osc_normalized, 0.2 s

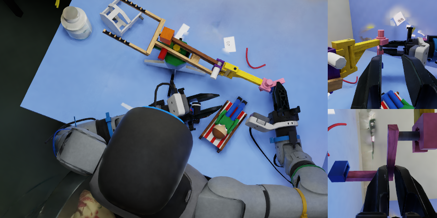R 325 -203 124, 89 46 2, 1 -5 100, 8. L 222 -71 163, 56 -81 17, -82 -57 0, 22. Camera -14 -32 1008, 20 8 -98, 36 -93 0

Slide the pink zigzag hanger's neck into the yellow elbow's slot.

[0.017, 0.001, -0.001, 0.002, 0.000, 0.023, 1.00, 0.000, 0.000, 0.000, 0.000, 0.000, 0.000, 0.46]
